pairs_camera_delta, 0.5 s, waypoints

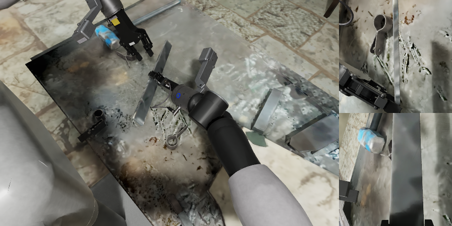R -40 -102 724, -51 -36 78, 57 54 62, 37. L -77 -177 706, 51 67 54, -79 12 60, 36. Camera 689, 0 -50 -86

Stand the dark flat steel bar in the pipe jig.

R: position x=-2 y=-7 z=-6 rotation rx=+1.0 ry=-0.3 rz=+0.2 grip=-37 | L: position x=+0 y=+0 z=+0
